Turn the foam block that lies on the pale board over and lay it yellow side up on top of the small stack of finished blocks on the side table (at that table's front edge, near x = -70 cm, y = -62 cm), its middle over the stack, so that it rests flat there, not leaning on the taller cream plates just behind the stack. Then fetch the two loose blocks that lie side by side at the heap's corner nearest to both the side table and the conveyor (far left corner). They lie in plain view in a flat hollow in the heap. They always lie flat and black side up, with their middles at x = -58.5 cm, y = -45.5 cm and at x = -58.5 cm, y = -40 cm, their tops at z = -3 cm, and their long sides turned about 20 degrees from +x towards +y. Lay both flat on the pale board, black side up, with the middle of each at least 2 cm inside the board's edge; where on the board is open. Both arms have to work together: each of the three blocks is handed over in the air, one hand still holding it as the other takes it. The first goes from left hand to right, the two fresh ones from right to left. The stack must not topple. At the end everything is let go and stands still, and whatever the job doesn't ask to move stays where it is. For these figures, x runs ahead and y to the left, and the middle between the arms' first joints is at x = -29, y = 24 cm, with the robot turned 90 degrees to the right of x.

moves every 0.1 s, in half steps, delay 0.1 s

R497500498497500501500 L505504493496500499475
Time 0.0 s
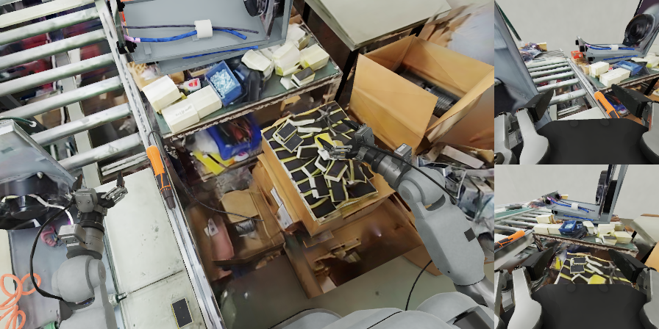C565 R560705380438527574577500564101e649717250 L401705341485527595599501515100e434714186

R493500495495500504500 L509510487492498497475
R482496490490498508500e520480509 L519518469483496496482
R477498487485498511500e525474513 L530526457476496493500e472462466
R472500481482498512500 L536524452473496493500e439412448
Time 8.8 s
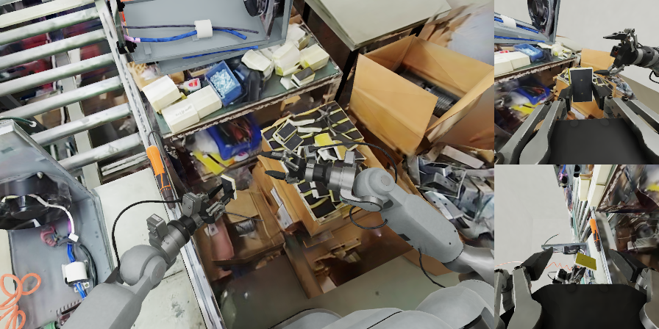C565 R508703348406520528519598492101e649711271 L490712333561528574578466448035e408661200

L523486555530516492490
L520488548526514494490
L513490541521508495490e515542545
L510494531516506494490e515538535
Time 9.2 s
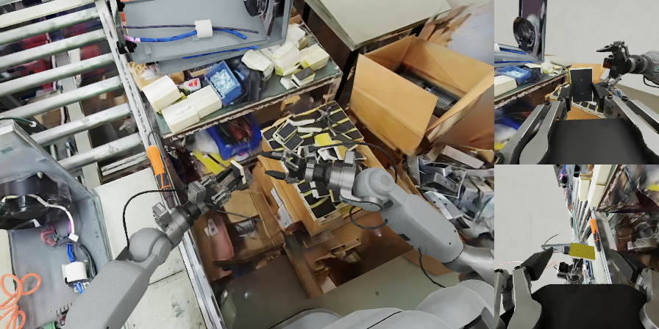C565 R508703348406520528519598492101e649711271 L496709342571508570570474433035e410668213

L509492526513506495490
L508494523512506496490
L506492519509504497490
L506496516508504498490
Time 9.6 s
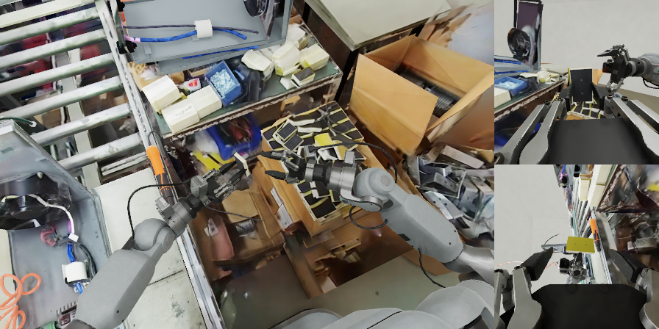C565 R508703348406520528519598492101e649711271 L498707347574499567566478428035e412673219

L504496512507504497490
L504496512506502499490
L504496512507502497490
L506494512508504498490
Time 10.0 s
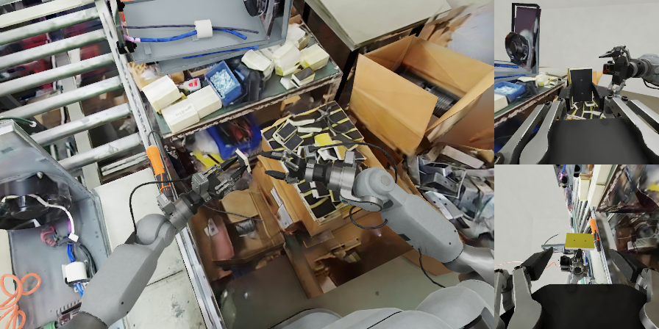C565 R508703348406520528519598492101e649711271 L499706349575494565564481425035e413675223

L503498507
L499498504
hold
hold
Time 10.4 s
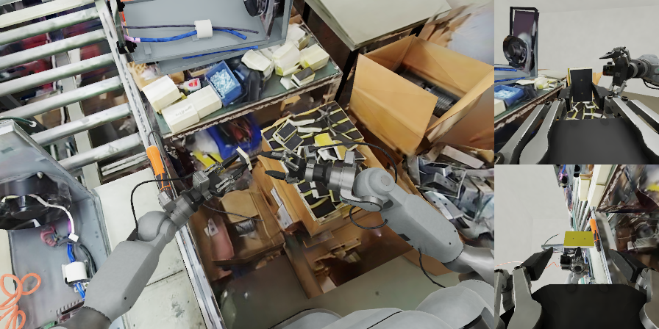C565 R508703348406520528519598492101e649711272 L500706351576492564563482424035e414677225

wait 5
R484504506500500500485
R469506510500500500485
R468506512500500500489
R483502507
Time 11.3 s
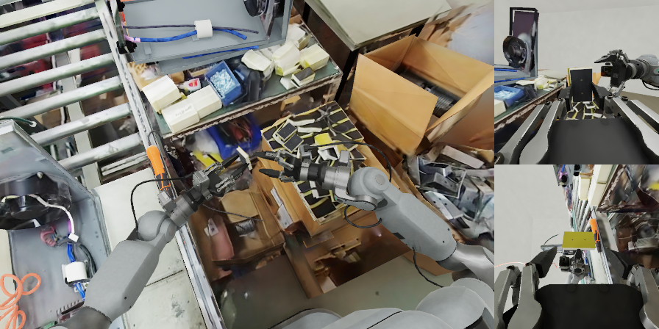C565 R504703349406520528519598492088e646713273 L500706351576492564562483424035e414677225

R485504507
R485504507
R484504506
R485504507
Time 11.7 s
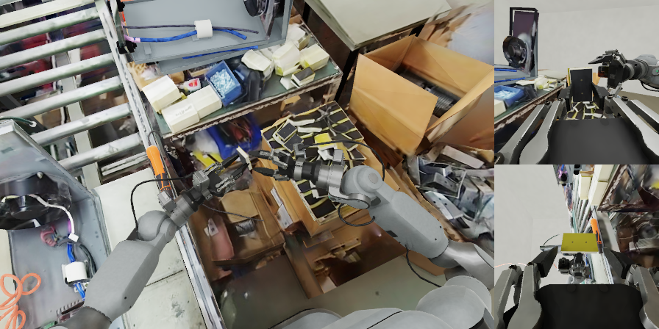C565 R501704350406520528519598492086e642715275 L500706351576492564562483424035e414677225

R487504505
R488504506
R488502506
R492502504498500499469
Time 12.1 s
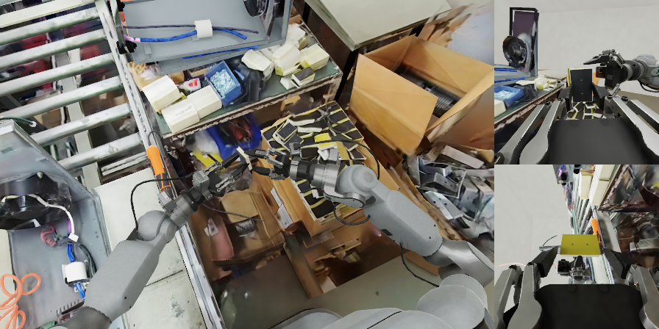C565 R498704351406520528519598492086e640716277 L500706351576492564562483424035e414677225

R498502503498500499469
R501500503500500500478
R502502501500500500493
R502502501500500500492
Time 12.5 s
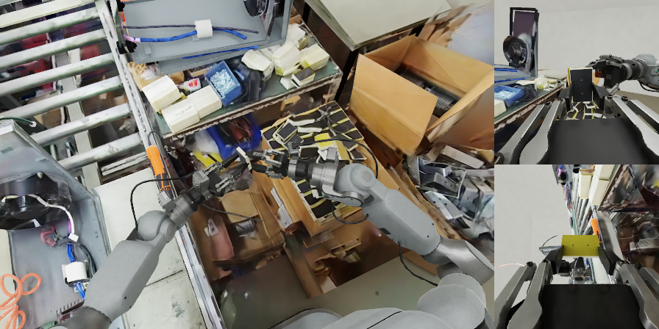C565 R497704351406521527519598492064e639717278 L499706351576492564563483424035e414677225

R501502503500500500492
hold
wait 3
L499500497500500500535
L499500497500500500535
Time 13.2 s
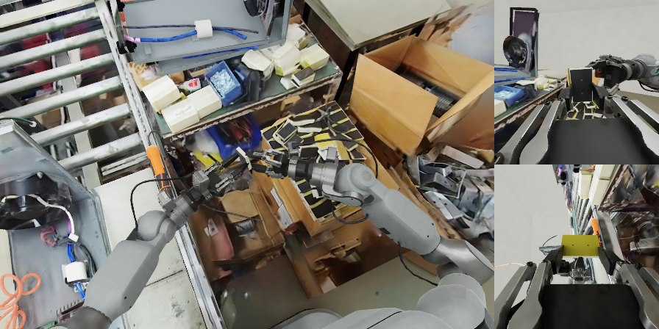C565 R498705351406520527519598492064e639717278 L500706351576492564563483424039e414677225

L497500498500500500527
R499498497 L492502497500500500509
R506496502 L491502496
R513496509 L488504496
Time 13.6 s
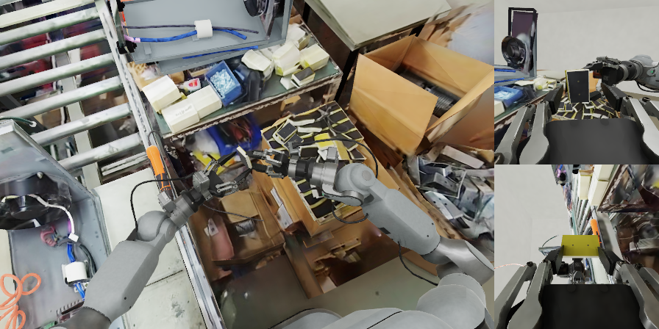C565 R498705352406521528519598491064e639716278 L500706350577492564562483423069e414677225

R528500527505500496490 L485504494
R539508542508500491490 L481504489
R543512554512500486490 L476504486
R542514558515502481490 L475504483499500502500
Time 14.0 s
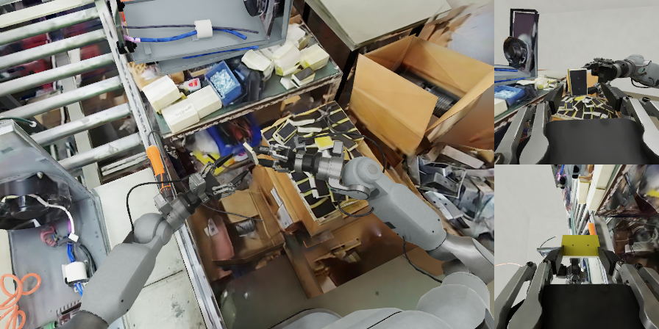C565 R503706357407524528523597496063e642713279 L497706348577492564562483423069e414676223

R541516560516502480490 L477502484497502505500
R541516557518500481490 L476500486497502508500
R542520558515500481490e521456529 L480494491498504510500
R541520557515500481490e523450530 L483494493495506514500
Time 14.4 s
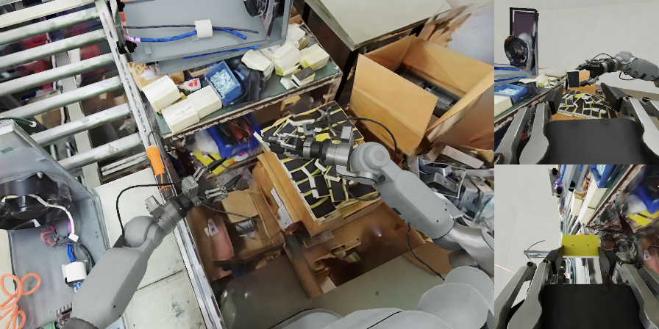C565 R513710370411533532538592508063e645707285 L492706345578497562561484422069e412673219

R542520558516500480490 L486490500496508517500
R539520556516500480490 L484488501495508518500
R541518557516500480490 L486490503494508520500
R541518557515500481490e513454526 L486488503496508519500
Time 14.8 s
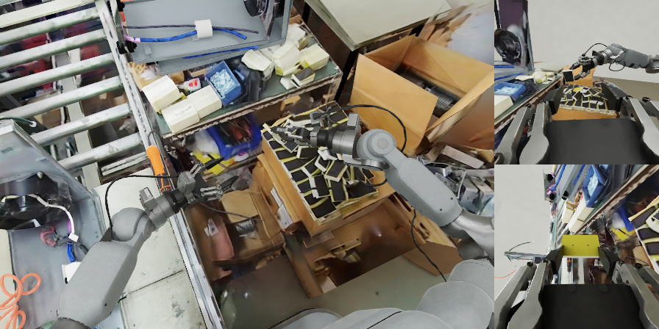C565 R520713380416541536550585518063e647700289 L491705344582508557558488419069e411668219

R541518557515500481490e518448527 L486488503496508519500e498480503
R544522560518500478490 L485490504495508518500
R539520556516500480490 L487484505496508517516
R539518556515500481490 L487486505496508519516
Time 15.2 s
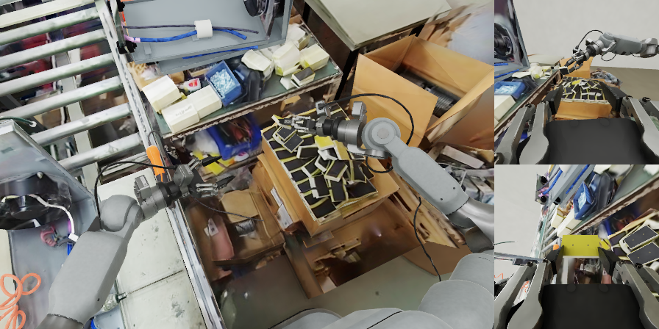C565 R528717392423548541561574528063e649693294 L488703344583521551553492416071e410664221

R539518556515500481490e507460522 L488486504496508519512
R541518557515500481490e508454523 L488486504495508518500
R545520558516500480490 L488488504494508520500
R542520556516500480490 L487488505494508520500
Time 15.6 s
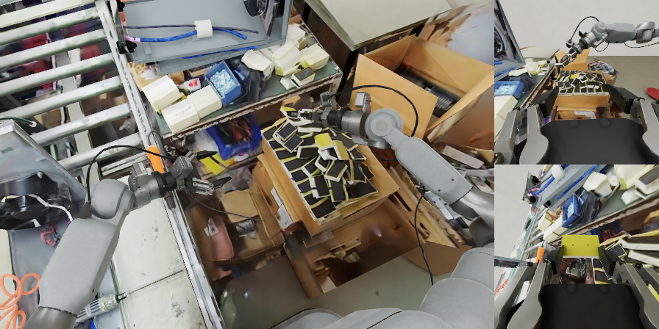C565 R536721403430553547570561537063e649687298 L486701343583534544549495413085e411658224

R540520555515500481490 L487488505495508518500
R538518553515500481490e496474519 L487488505496508519500
R540520555515500481490e497468522 L486490503496508519500
R543518557516500480490 L488488504495508518500
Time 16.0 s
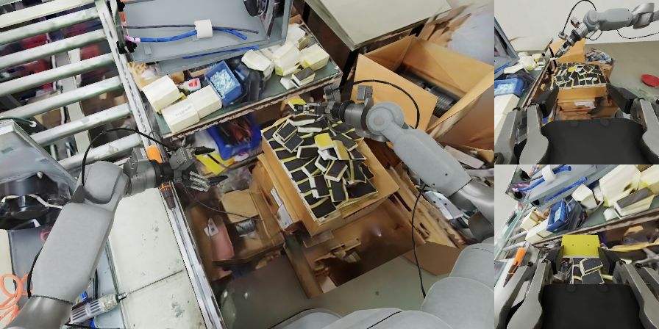C565 R544725414437556554578546543063e647685301 L484699343580546537543498410085e412652228

R543520557516500480490 L488488504495508518500
R539520556515500481490 L487488505495508518500
R539520556515500481490 L485488504495508518500
R541518557515500481490e486482520 L485488504495506518500
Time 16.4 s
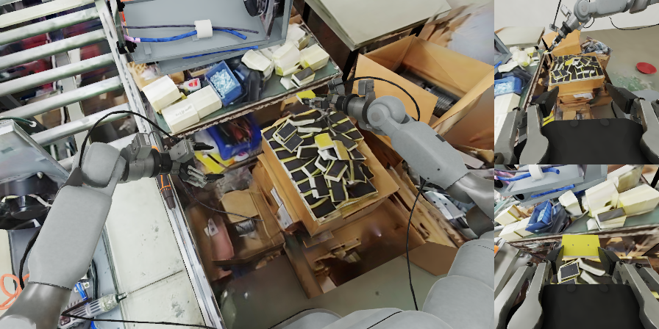C565 R553729426445558561583528548063e645682304 L482696343576558530537500407085e414646233

R540518555514502483490e489480519 L487488505496506517500
R537516548514502483490 L489490505497506515500
R526514533509500487490 L492494504498504510500
R519510525506500492490 L493496503497502508500
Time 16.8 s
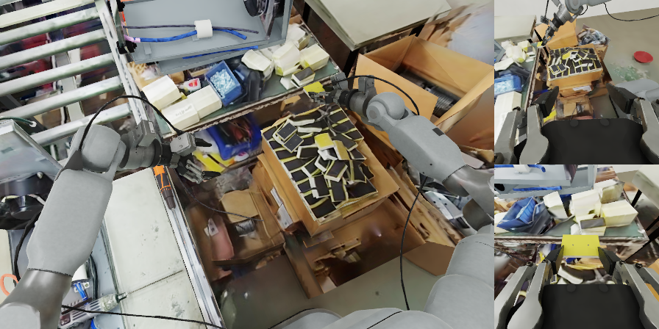C565 R560732436453557567586512550063e643680307 L480694343571566524532501405085e417641237

R516508526507500493490 L493498503498500506500
R516508523506500492490 L493498503499500504500
R511508515503500495490 L494500501499502504500
R510504514503500495490
